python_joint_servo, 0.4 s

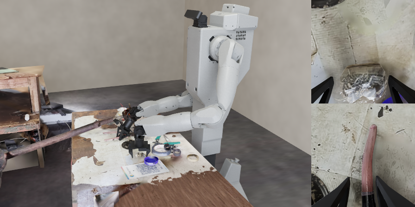R joints -2 3 5 84 5 -47 3, 610 -140 16, 61 7 -79, 12 -99 0, 40. L joints 32 34 -56 -76 -27 13 71, 550 141 13, -6 -20 -98, -96 29 0, 84. Camera 1023 1692 948, -33 -88 -34, -94 35 0
right.servo_j([-0.027, 0.045, 0.093, 1.461, 0.088, -0.825, 0.048])
right.gripper.move(0.040)
left.servo_j([0.557, 0.590, -0.985, -1.332, -0.475, 0.232, 1.232])
left.gripper.move(0.084)

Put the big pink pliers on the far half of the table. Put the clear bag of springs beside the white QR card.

right.servo_j([-0.027, 0.043, 0.091, 1.460, 0.087, -0.825, 0.045])
right.gripper.move(0.000)
left.servo_j([0.553, 0.589, -0.986, -1.333, -0.477, 0.234, 1.226])
left.gripper.move(0.073)
